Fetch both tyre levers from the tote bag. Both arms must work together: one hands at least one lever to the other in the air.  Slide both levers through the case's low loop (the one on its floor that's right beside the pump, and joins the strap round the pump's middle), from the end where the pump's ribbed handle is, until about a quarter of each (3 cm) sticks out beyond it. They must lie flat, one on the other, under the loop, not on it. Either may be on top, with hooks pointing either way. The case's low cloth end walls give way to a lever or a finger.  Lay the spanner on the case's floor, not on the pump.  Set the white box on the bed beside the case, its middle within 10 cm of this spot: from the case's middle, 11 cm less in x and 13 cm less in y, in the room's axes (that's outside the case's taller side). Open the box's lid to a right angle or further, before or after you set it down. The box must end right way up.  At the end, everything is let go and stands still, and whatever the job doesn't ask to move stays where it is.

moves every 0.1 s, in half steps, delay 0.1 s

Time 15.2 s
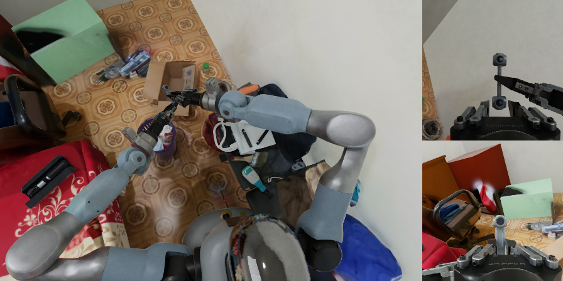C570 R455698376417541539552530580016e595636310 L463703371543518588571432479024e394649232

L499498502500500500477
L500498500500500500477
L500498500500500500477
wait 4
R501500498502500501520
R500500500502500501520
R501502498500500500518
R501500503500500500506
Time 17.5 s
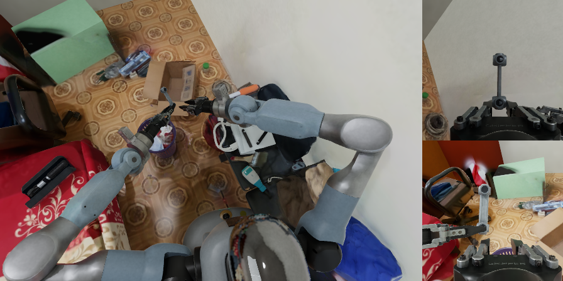C570 R470710369425555535557527578035e603633306 L459705368546523586573435478024e392652226

R535546488493502487500 L458514474489510513490
R547560485493502483500 L441508473491508514490
R531536489495502490500 L462498486495504509490
R532536491495502490500 L463502484493504508490
R543546490493502487500 L458508474492510512490
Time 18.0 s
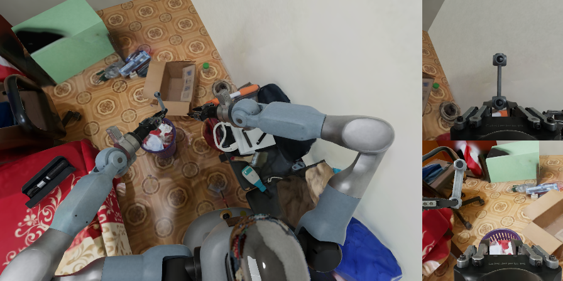C570 R479722366432565533560525576035e604633305 L450708361550536579578442477024e391653218

R552556487494502486500 L444506472491510514490
R534534492497502491500 L459502483495504509490
R535534490497502491500 L461500484495504509490
R545542491495502488500 L456510472490510512490
R556554488494504486500 L442508471489510513490
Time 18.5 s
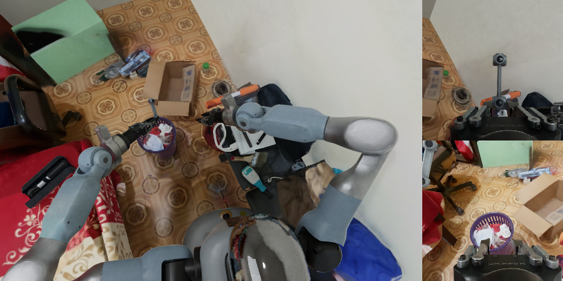C570 R488732364438572532564522574035e606633304 L441711355551546572582448475024e392652214

R536532492497504491500 L459502485495504509490e516456501
R537532491496502492500 L461502484495506509490e523440507
R547538490495502490500 L453512469489510513490
R560550489493504487500 L437514468488508517490
R536532492497504491500 L460504481493504510490e525446514
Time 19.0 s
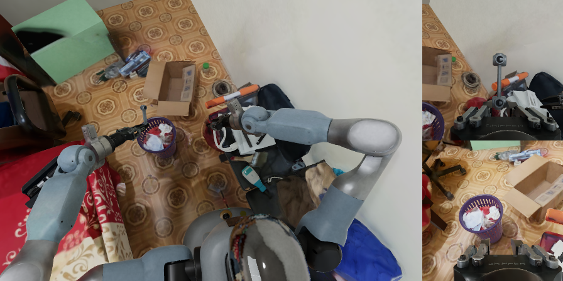C570 R500742361446579530568519571035e609634304 L429714347551558564585456472024e396643214

R538530493497504491500 L462502482493506508490e533436523
R548538488495504490500 L451514470489510513490
R561548488495504488500 L436520465486510517490
R540530492496502492500 L459510479493506510490e530456526
R538530491496502492500 L458508480493506508490e534450532
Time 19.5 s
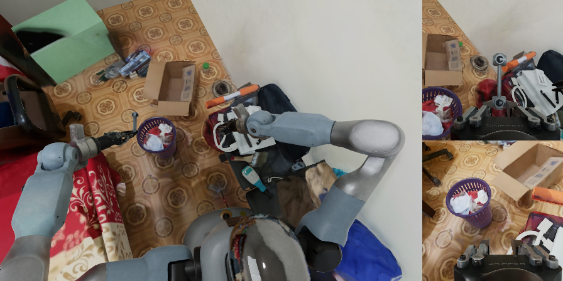C570 R511750359454584529571516568035e611634303 L419714342550566556587462468024e402632218

R550536493497504491500 L448518467488508513490
R564546489495506488500 L434516464488508517490
R541530490496504492500 L459506479493506510490e523472526
R541530490497504491500 L458506480493506510490e527470534
R551536491497504489500 L447514469489510513490
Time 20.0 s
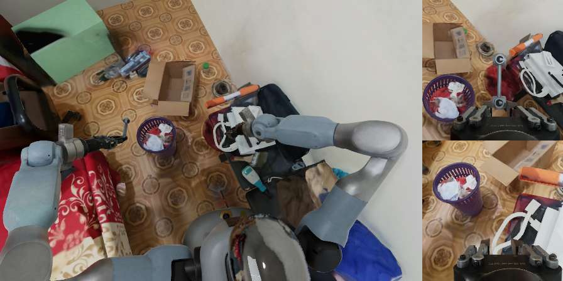C570 R522758358461588528575512565035e614635302 L409716334546576546588469464024e408624224

R564544489495506488500 L434514463489510515490
R540528492496504492500 L459508479493504510490
R542528492496504492500 L458506480493506510490e516486528
R553534491497506491500 L449510469489510513490e516488535
R567542487497506489500 L430512461486510517490
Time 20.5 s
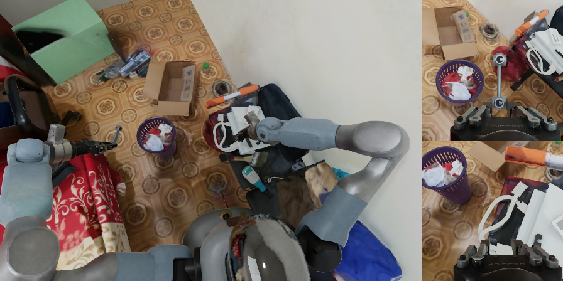C570 R535767356470591527579508561035e616636302 L396719327540584536588476459024e411621229

R541528490498504493500 L457506476493506510490
R541526490498504493500 L456506480493506510490
R553532491497506491500 L447508469489510513490
R567542487495508490500 L434508464489510515490
R542526492498504493500 L457504478493506510490
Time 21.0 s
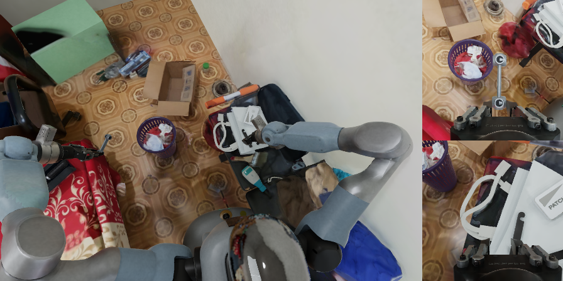C570 R549776354479594526582503557035e618638302 L382721318532591525586482453024e412621235

R529518494499504496500e496496501 L457504478493506510490
R526516496499504496500e494496500 L446506471489510513490
R534520492498504493500 L432506464489510515490
R520512496 L457504478493506510490
R508506496 L457504478493506510490
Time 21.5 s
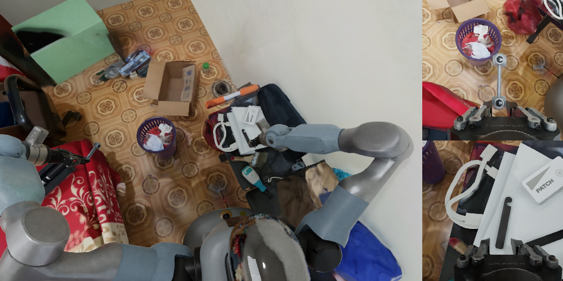C570 R555779353483595526583500555035e618638302 L370721311524596516584487448024e412622239

L447504469489510513490
L432504464487510515490
L455502477491506510490
L455502477493506510490
L444502470489510513490
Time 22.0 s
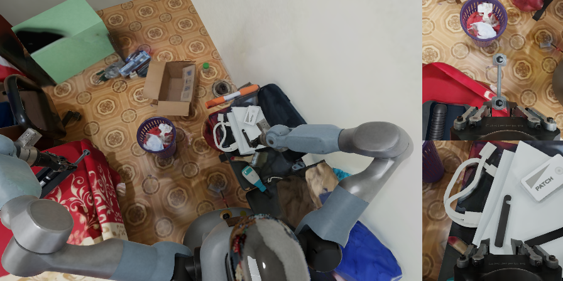C570 R555779352483595526583500555035e618638302 L358722305516598507581491443024e412624243

L432502464489512515490
L455502477493508510490
L455502475493506510490e503508524
L443504467489508513490e504510528
L430502463486510517490
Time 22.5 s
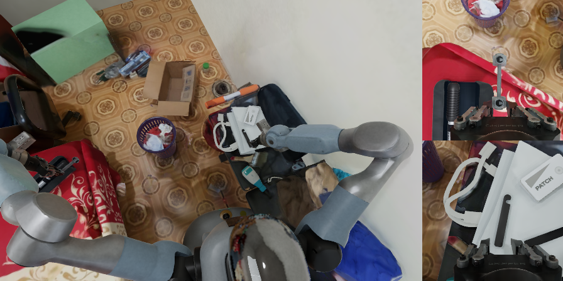C570 R555779352483595526583500555035e618638302 L345722298505600498577495436024e412626247

L453500477493506510490
L454500479493506510490
L441500469489510513490
L430500463487510515490
L453502475493506510490
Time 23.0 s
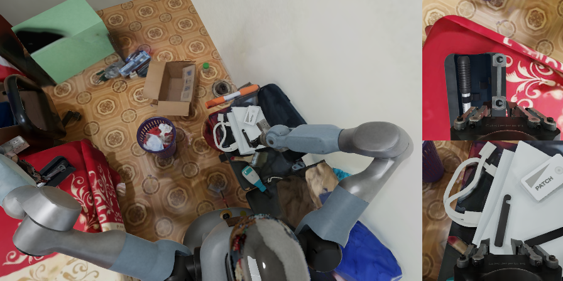C570 R555779352483595526583500555035e618638302 L330721291492599489571498430024e411630251

L455502477493506510490
L451500476493508510490e500516521
L449500476493508510490e497518522
L455498475490506512490
L465496485493504508490
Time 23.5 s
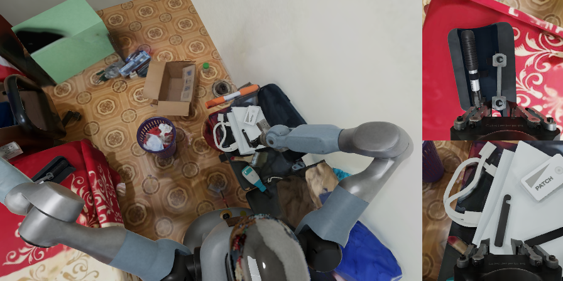C570 R555779352483595526583500555035e618638302 L319721285483597484567499426024e410633254

L474498488494504506490
L476500488496504505490
L482502490
L484502491497502503490
L485502489
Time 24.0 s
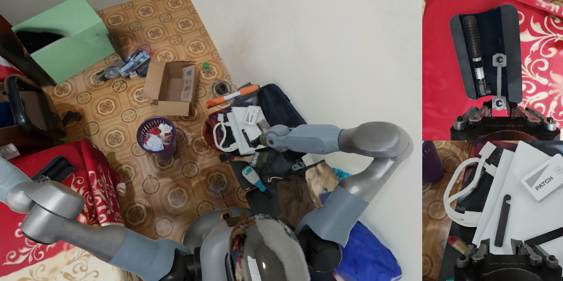C570 R555779352483595526583500555035e618638302 L314720283479596482565500424024e409635256

L484502491497502503490
L484502491497502503490
L492504493
L495504494
L497504497
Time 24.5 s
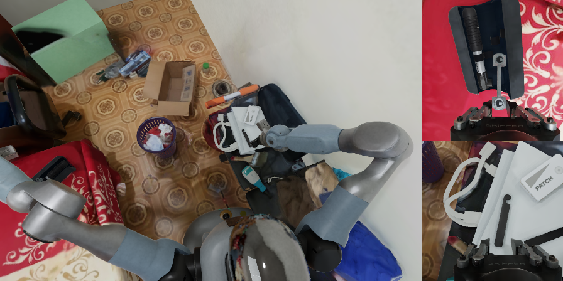C570 R555779352483595526583500555035e618638302 L312720282477595480564500423024e409636256

L499504497
L499504497
L499504497
L501504498
hold
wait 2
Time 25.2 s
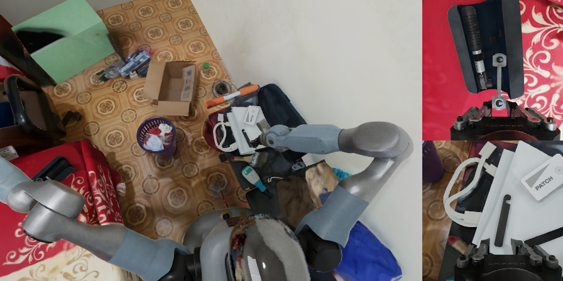C570 R555779352483595526583500555035e618638302 L311720282476595481563500422024e408637256

hold
L495518496500504500490
L492536493503506499490
L492560487502508494490
L489574482502510494490
L493554489501506496490
L500550494
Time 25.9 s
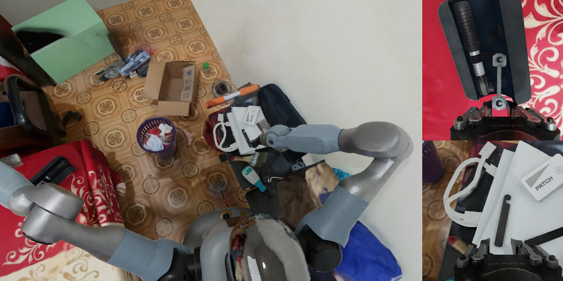C570 R555779352483595526583500555035e618638302 L309733280477596484558500419024e405640255

L500556500500502500490
L502562494
L505556491
L503536497
L505522497
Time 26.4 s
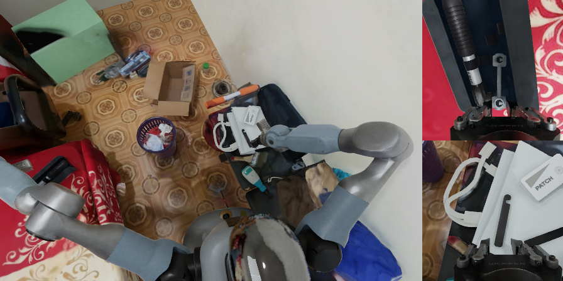C570 R555779352483595526583500555035e618638302 L309744279477596484558500418024e404643256

L503510499501500498514
L503506499
L503504499
L502502501500500500495
L503502499500500500492
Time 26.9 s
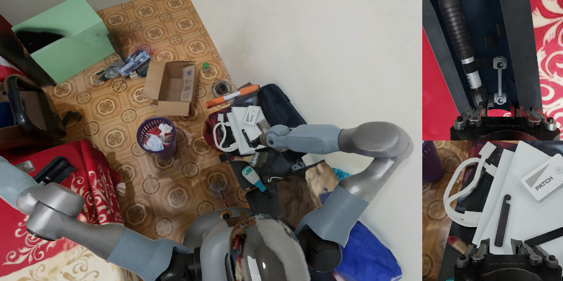C570 R555779352483595526583500555035e618638302 L309745279478596484557500418034e404644256

L503502499500500500493
hold
hold
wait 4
L499480502
L497458501
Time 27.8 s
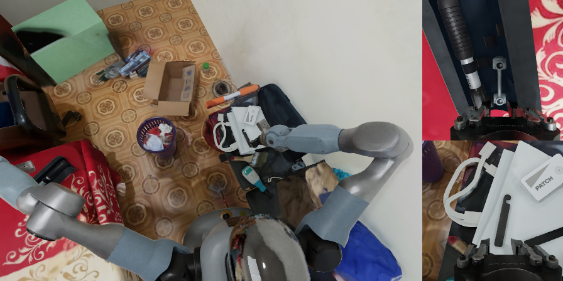C570 R555779352483595526583500555035e618638302 L310745279478596484558499418028e405643256

L501420509499496502500
L507396513499492504500
L509404518500490506500
L510424514500490506500
L509464505499494504500e517486514
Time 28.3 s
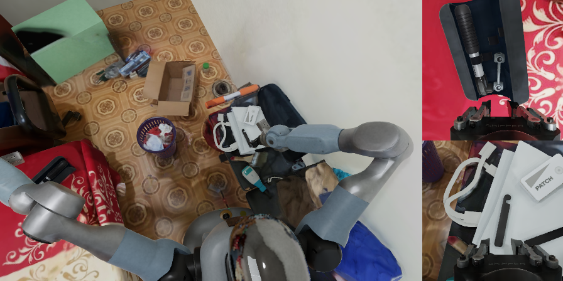C570 R555779352483595526583500555035e618638302 L312725281477595481563500422028e408637256

L501488503e509498511
L497500495
L499502496
hold
hold
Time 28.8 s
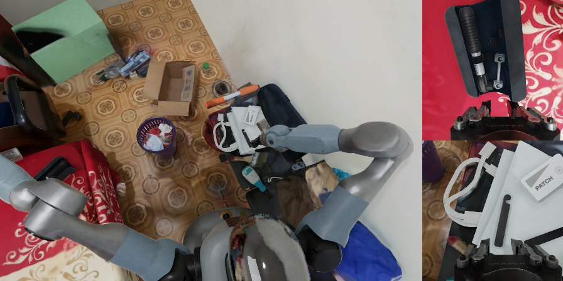C570 R555779352483595526583500555035e618639302 L312724281476595481564500423028e410635257

hold
hold
R500524508500506500500
R497548516500510500500
R493562515498510499500
R490562518500506500500
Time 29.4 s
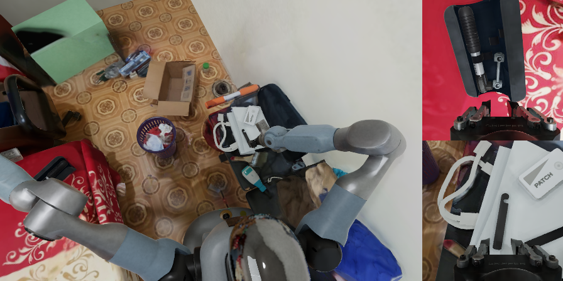C570 R554788355484595527586500550035e615643306 L312724281476595480564500423028e410635257

R493544515
R495528509
R494510506500500500475
R494506505500500500475
R497504501500500500480
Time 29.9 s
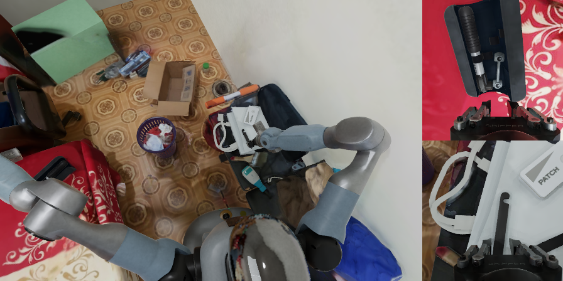C570 R553793357485595527587500550018e613648310 L312724281476595481564500423028e410635257

R501502498500500500493
R501502498500500500493
R500502500500500500493
R498484499 L520506509502500494507
R499466497 L543512516506500489507
R487454502501498503490 L564516524507500483505
R475452505501496504490 L573514527508500482500
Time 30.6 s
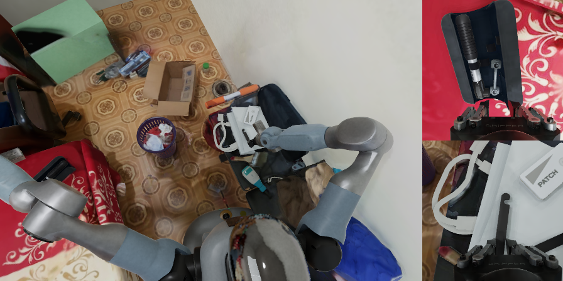C570 R553788357485595527587500550018e613646308 L319726283482597483564498423033e411633256

R469452505502496507490 L575516530508500482500
R477466507502498507490 L550510520506500487500e513486504
R462478507501494511490 L553508519506502487500e513484504
R442482511503488516490 L562506517505502485500
R432480516505486516490 L576510524508500482500
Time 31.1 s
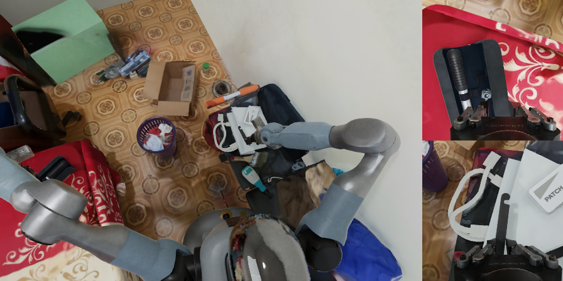C570 R544781358475593527583506555018e614643307 L333729288495599489563494423033e413629255

R455488511503490511490 L550506520506500489500
R453486510503490511490 L552502521506500487500
R440482511503488516490 L566502525507500483500
R427478511505484518490 L575502528508502482500
R453484508505490512490 L551502518506502489500
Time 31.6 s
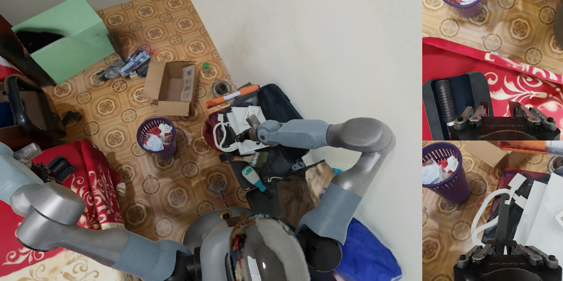C570 R530778360461588526575515564018e613645308 L348730293508600495562491422033e414626252

R456482507503490511490 L553500519506500489500
R442476505503486516490 L566498523507500483500
R431472508505486518490 L578496526508502482500
R455482503503490511490 L551496518506500489500e511490499
R458478501502490513490 L551496518506500487500
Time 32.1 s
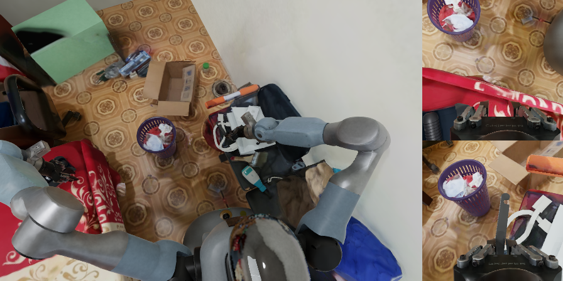C570 R518773360449583523567521572018e612647310 L362730298519598501561489422033e415623249

R446470500505486518490 L561494519507500485500
R437466501505486518490 L576492524508502482500
R461478503503492511490 L552494516504502487500
R460474500505490512490 L551490518504500487500
R449468495503486516490 L562488522507500483500
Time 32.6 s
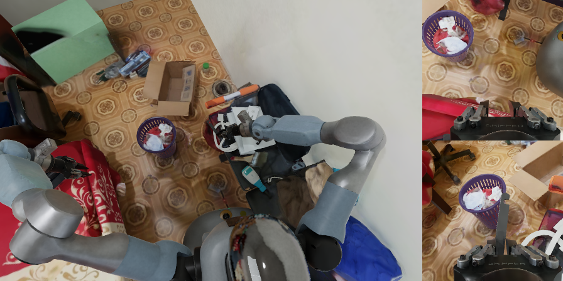C570 R506767360437575520556527579018e612649311 L375729303531595506560486421033e417621247

R441462494505484518490 L576486524510502482500
R463474499505490512490 L548492513506500489500
R466474496503490511490 L548490515504500487500
R455464490503486516490 L562484522507500483500
R446456491504484520490 L574480523508502482500
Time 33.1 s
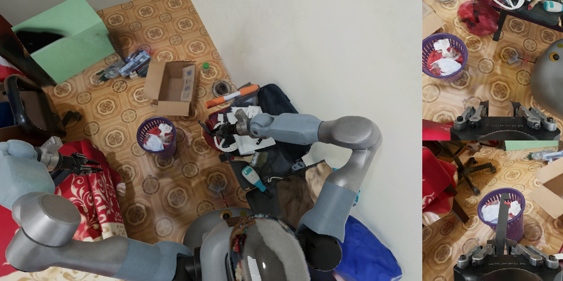C570 R494759357424564513541532586018e611652312 L391725308544589513557483420033e417620244

R447454488504484520490 L575478521509502480500
R452454487505484518490 L574476523509500480500
R452454485505484518490 L571476520508500482500
R457452484504484520490 L571472520510502482500e489500469
R460450481504484520490 L571470520509502480500e484504465
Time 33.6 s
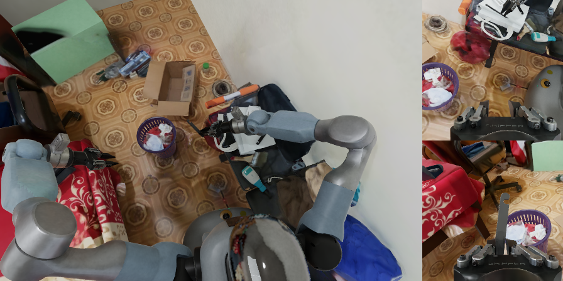C570 R483749354414551504524534591018e609654314 L406720313556581518554481418033e416619240

R462452482505486518490 L569470522509500480500
R465450478505484518490 L569468520510500480500
R466448475504482520490 L569466520510502480500
R471450480505486518490 L565466518508502482500
R470442474505482523490 L574456519509502478500e482512469
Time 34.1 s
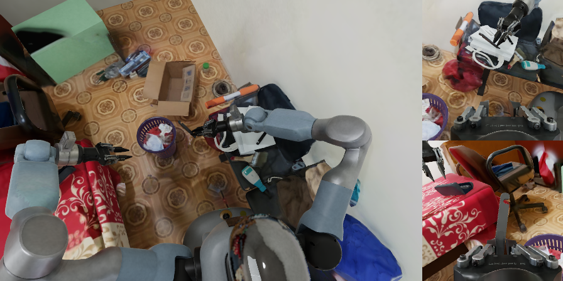C570 R475737348407536493506533594018e609658315 L422713319569568524551478417033e413620233

R469430465506478527490 L584448520513500473500e477518461
R474426462508478528490 L587440523515500471500
R479426460508476528490 L586438521513502473500
R487426460506476529490 L580436519513502473500
R493428462506478529490 L576434518513502473500e470532468
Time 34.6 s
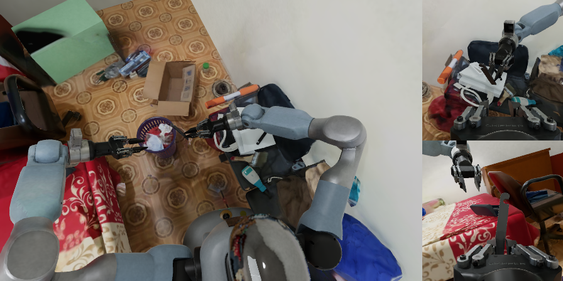C570 R470719337404513474478526594018e608662316 L441699325583547531546477414033e409623226

R500430460506478527490 L573432515513502473500e467538466
R504430459508476528490 L571428514515502471500
R507446471505482523490 L556442509512502476500
R506462481503488516490 L541458504507502483500
R505478491501494509490 L521476500504502493500e487518489
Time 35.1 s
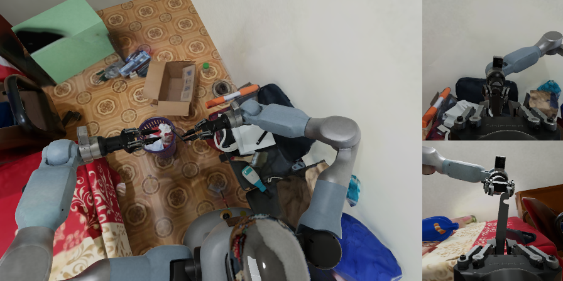C570 R471705329409496458458516589018e607666317 L455684328590526534541476412033e403629221

R501488498 L511490499e490514491
R500496500 L504494499
R498496499 L504496499
R498496499
R498494499
R500496500
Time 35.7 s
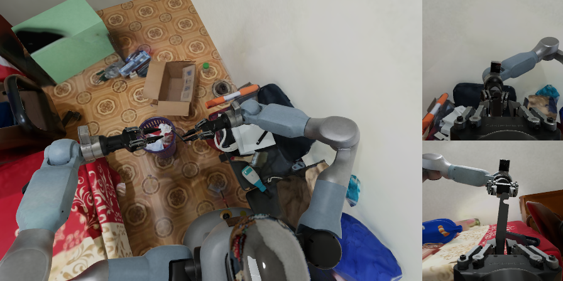C570 R472704328410494458457515589018e607667318 L456683328591525534540476411033e402631220

hold
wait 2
L515504507499500497500
L527508515497500497500
L522512509
L519510506
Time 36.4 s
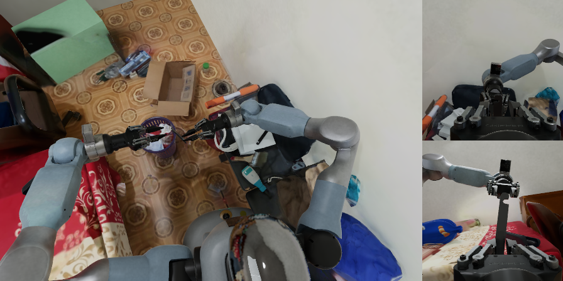C570 R472704328410494457457515589018e607667318 L460684330591524534539475411033e402632222

L518510508498502499500e490514505
L521508507e490516505
L517506507
L513506504
L511508504
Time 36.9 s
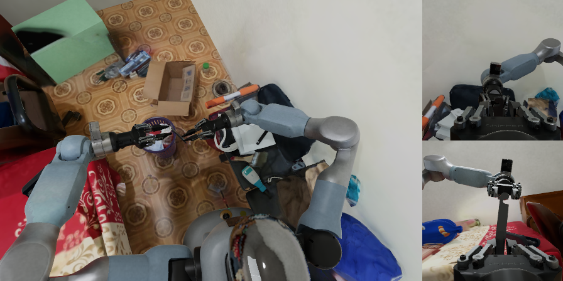C570 R472704328410494457457515589018e607667318 L464685331591524533539474411033e401633223

L513508504
L515508505
L511506504e494510500
L504504501497500501477e492512498
L500502500498500499477
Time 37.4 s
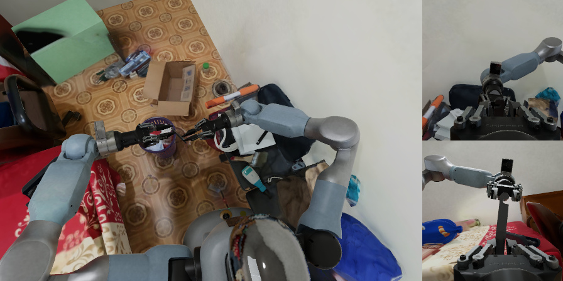C570 R472704328410494457457515589018e607667318 L466686332591524533539474412028e401633224

L500502500500500500483
L499502502500500500494
L497502501500500500494
L498502499500500500494
L498502499500500500504
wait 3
R501500498500500500517
R501500498500500500517
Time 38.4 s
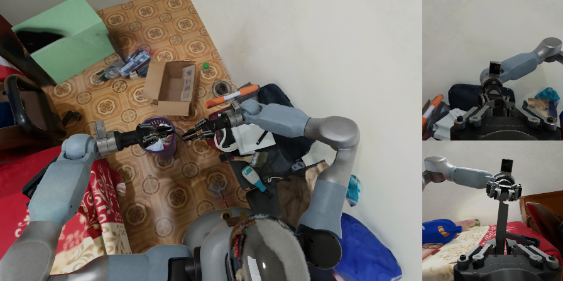C570 R472704328410494457457515589019e607667318 L466686332591524532538474411017e400634224

R500500500500500500514
hold
hold
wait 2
R511502506
R522502511
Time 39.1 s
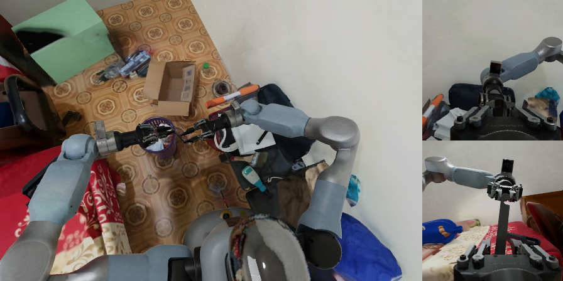C570 R472704328410494457457515589033e607667317 L466686332591524532538474411017e400634224

R518502510 L484504499497498503500
R507504504 L465508497496498507500
L456530507493498517500
L459550518490496524500e510484520
L467554519488496524500e511486524
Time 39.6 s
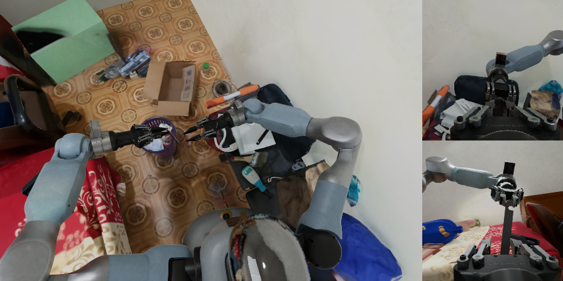C570 R474703330410494457457514589033e609667317 L458694334587537533544474414017e402632226

L465552518488496524500
L459556518488496526500
L461552517488496524500
L458552514486496523500
L452554514485496527500
